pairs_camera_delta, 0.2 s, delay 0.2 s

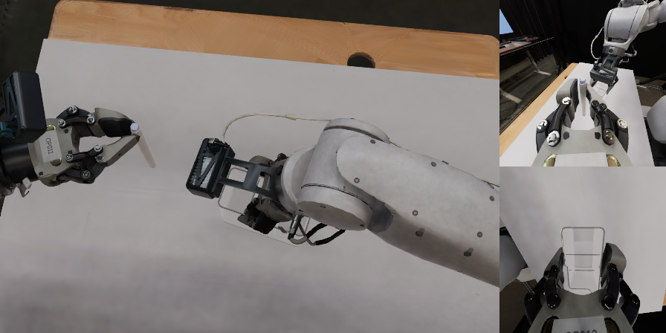R 5 44 838, -39 14 91, 33 -90 28, 65. L -140 -40 702, 97 -24 9, 26 92 -29, 12. Camera 921, 0 -31 -95

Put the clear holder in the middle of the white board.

R: position x=-10 y=+10 z=+11 rotation rx=-0.1 ry=-0.4 rz=-0.3 grip=-41 | L: position x=+3 y=+0 z=-1 rotation rx=+0.0 ry=+0.6 rz=+0.1 grip=-12
